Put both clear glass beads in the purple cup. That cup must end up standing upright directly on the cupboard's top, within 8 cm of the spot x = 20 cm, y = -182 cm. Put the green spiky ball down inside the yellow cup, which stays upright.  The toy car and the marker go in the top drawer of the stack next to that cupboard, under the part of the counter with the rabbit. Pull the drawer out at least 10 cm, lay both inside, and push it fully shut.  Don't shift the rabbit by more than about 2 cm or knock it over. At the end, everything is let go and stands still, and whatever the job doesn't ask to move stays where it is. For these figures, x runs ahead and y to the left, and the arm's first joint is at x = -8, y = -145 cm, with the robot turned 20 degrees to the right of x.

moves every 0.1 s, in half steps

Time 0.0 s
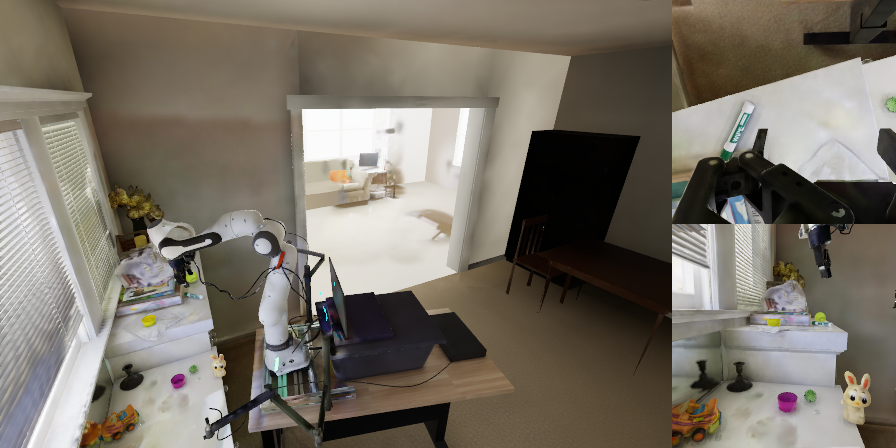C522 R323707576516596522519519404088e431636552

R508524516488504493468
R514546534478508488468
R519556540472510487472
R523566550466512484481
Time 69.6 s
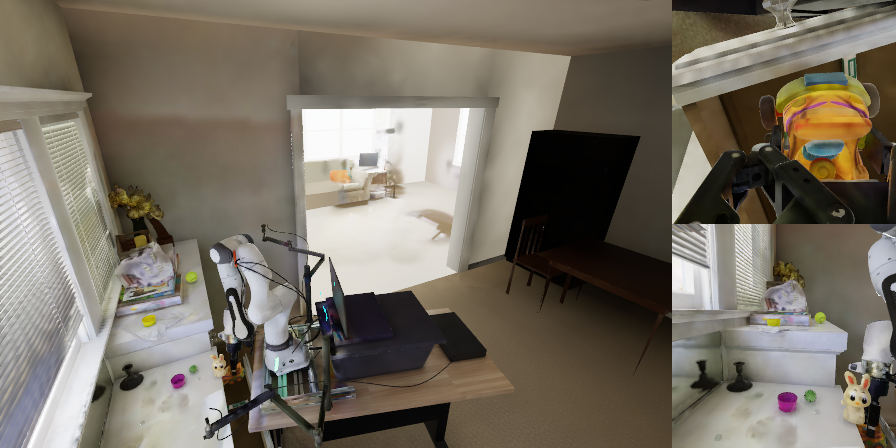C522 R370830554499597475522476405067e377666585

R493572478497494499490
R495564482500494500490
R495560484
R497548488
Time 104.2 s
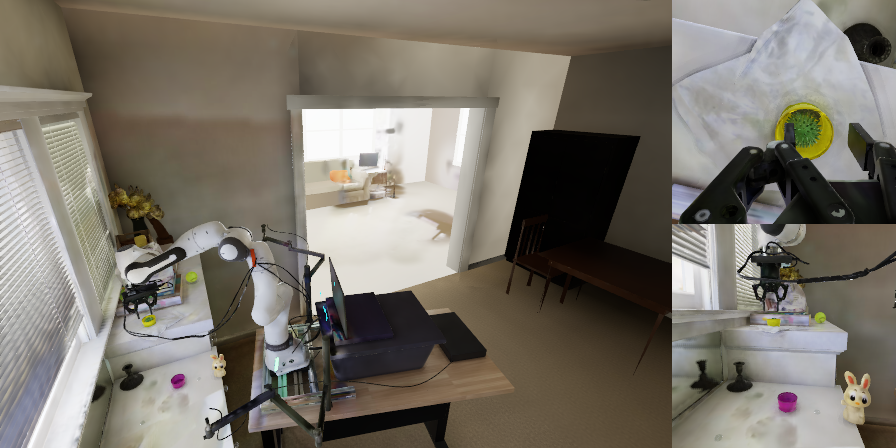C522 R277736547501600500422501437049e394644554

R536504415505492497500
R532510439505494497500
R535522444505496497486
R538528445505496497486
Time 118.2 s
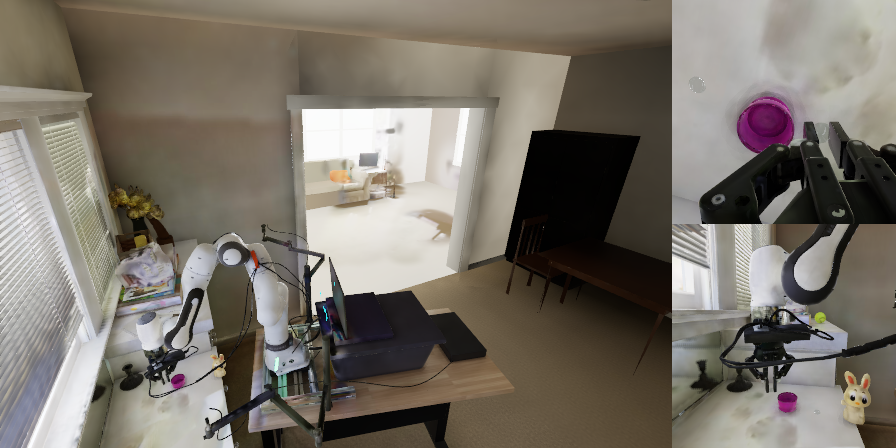C522 R315789503498600504432502427017e392645543

R537488554495506503490
R533492548495506503490
R530494543495504503490
R525494539
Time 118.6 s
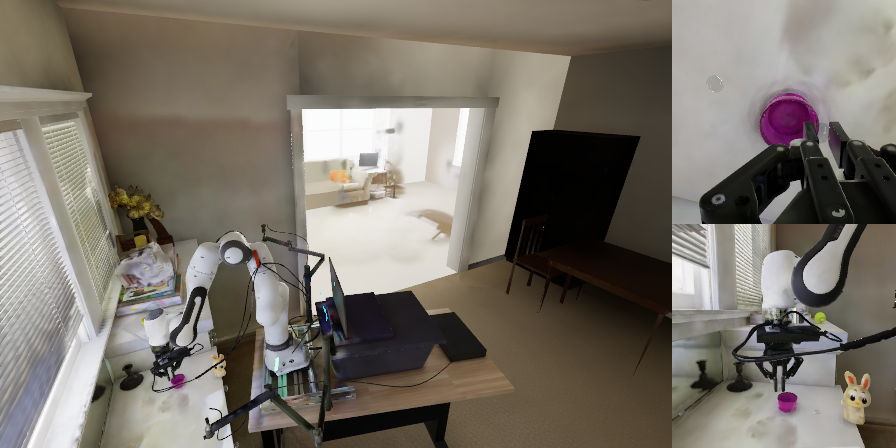C522 R317790508498600502429500429017e394644544

R523492535497502502490
R521490532
R521488532497502502490
R520488530
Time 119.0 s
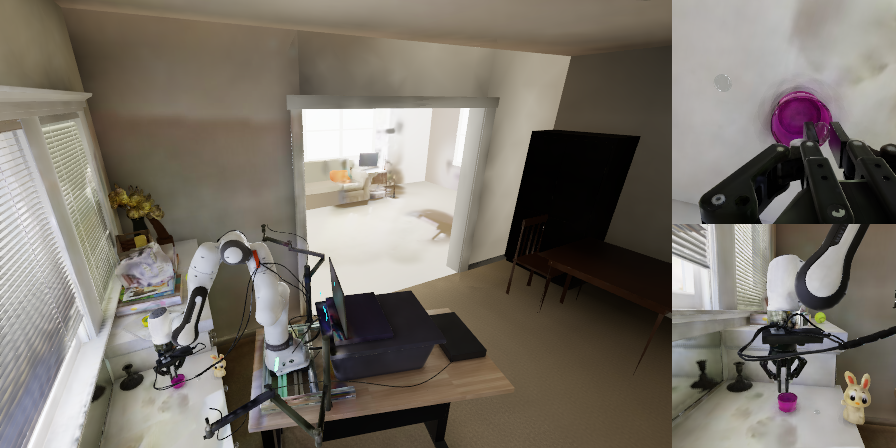C522 R318792511499600500428499431017e394644545

R520486527
R517484522
R516482518
R514480515
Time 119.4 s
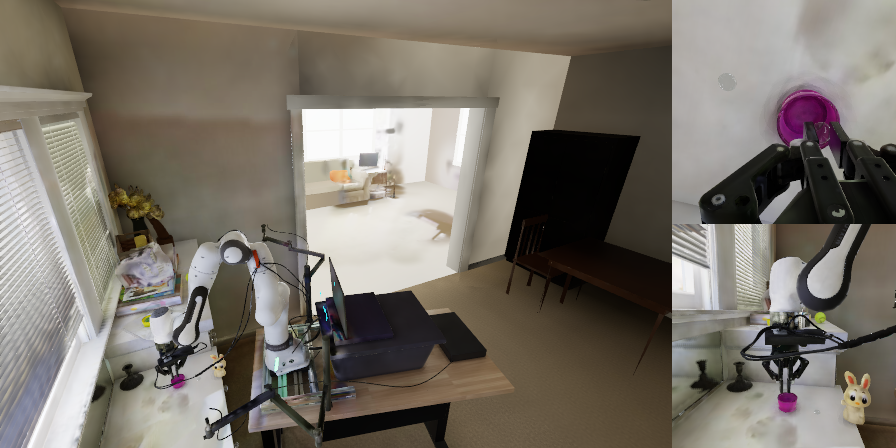C522 R319792512499600500428499431017e394644545

R514480515
R514480515
R511482514
R509484511
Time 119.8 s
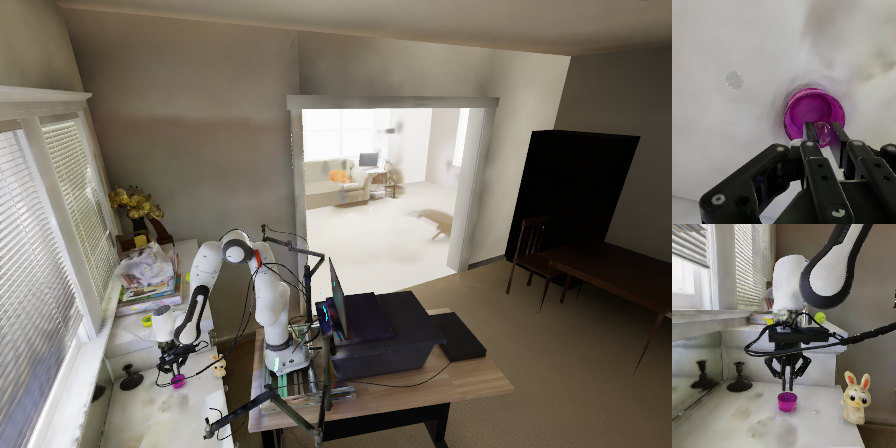C522 R320791514498600499428498431017e397643545

R506490506
R503496501
hold
R497504495
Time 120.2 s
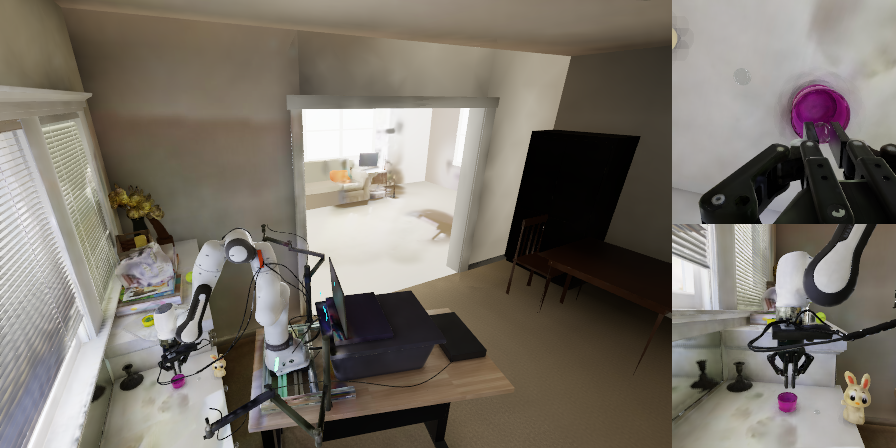C522 R321789515497600500428498431017e399642545

R496506493
R497506495
R497506495
R497506495
R495506496
R495506496
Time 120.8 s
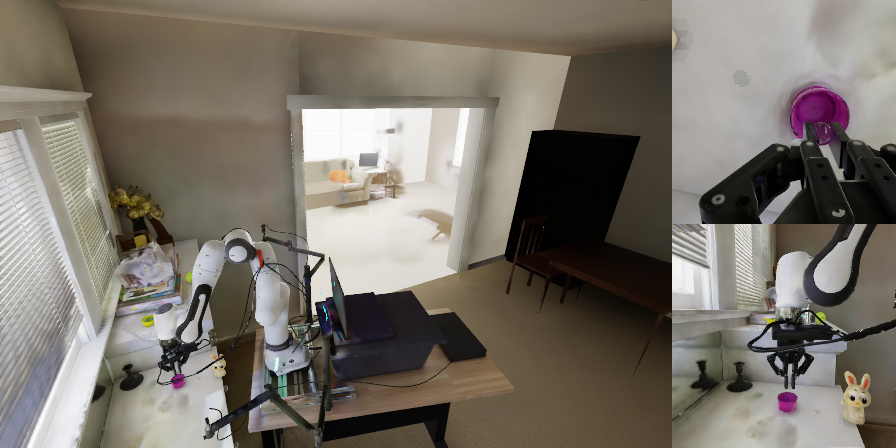C522 R321789515497600500428498430017e399642545

R495504496
R495502496
R494500499
R494498499
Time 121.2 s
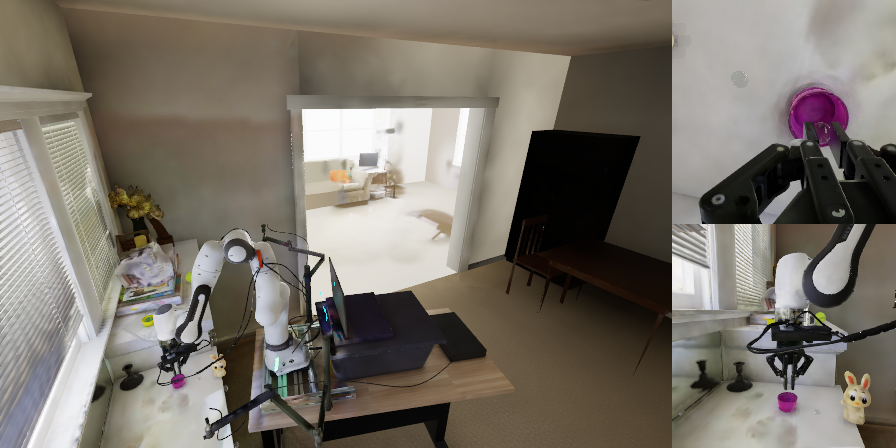C522 R321790514497600499428498430017e398642545

hold
hold
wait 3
R504514500
R504524500
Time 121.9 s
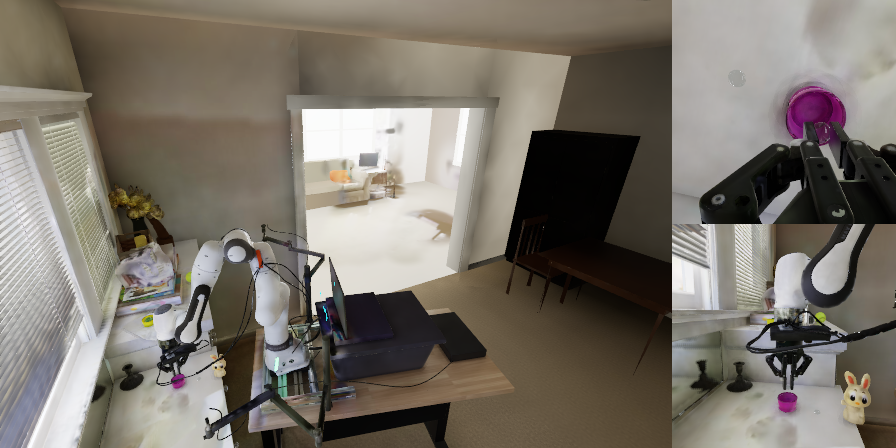C522 R321790514497600499428498431017e398643545

R503532498500502500490
R499528498
R497526499
R495524503
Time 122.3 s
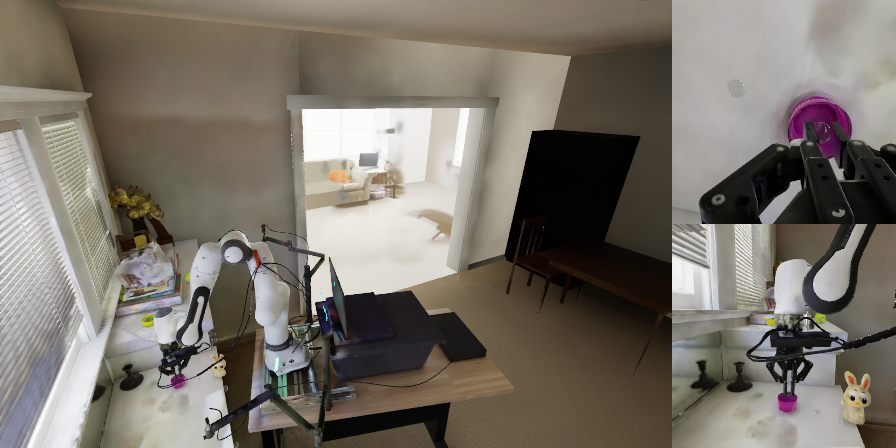C522 R322794513499600498428498431017e395644546

R494522506
R492520505
R493518504
R492518503
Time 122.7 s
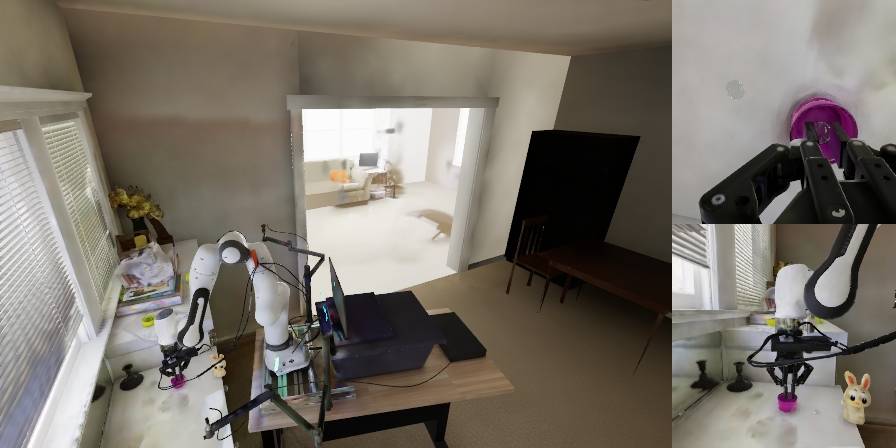C522 R322797514499600498428498431017e392645546

R494516502
R494512502
R494508502502500503514
R494504502502500503506
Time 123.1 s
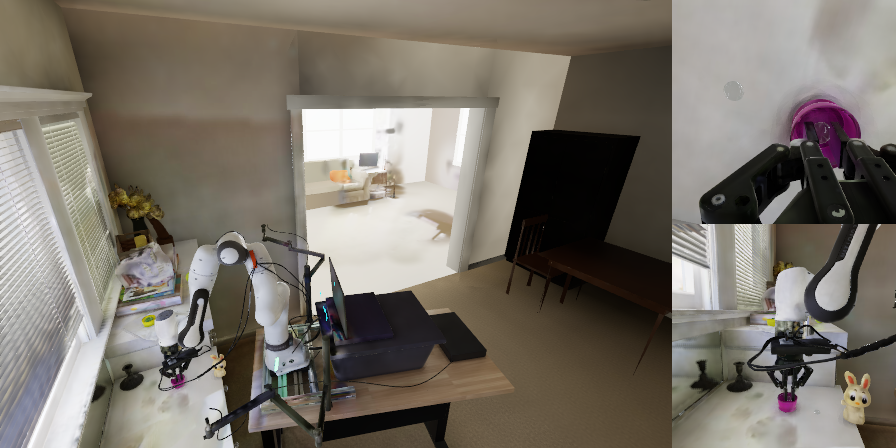C522 R321798514499600498428498431021e391646546

R494504502502500503506
R496502500
hold
hold
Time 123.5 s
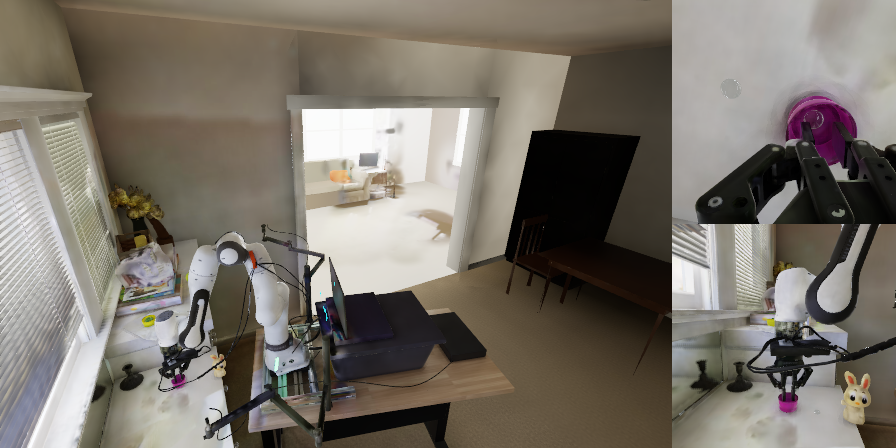C522 R321798514497600499428497431023e390646546

hold
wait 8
R502482499
R500464500
R503444501503494501500
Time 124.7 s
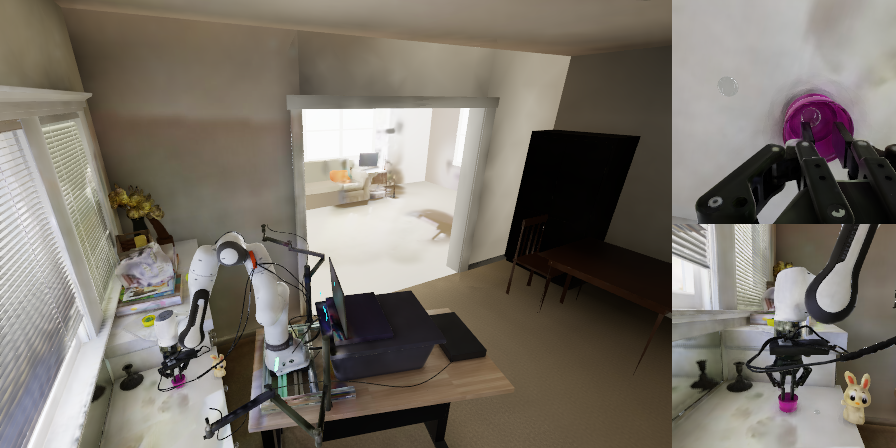C522 R320798514497600499428497431023e390646546

R507428503504486500500
R518422517511472498500
R527424528517460496500
R539432539518454495511
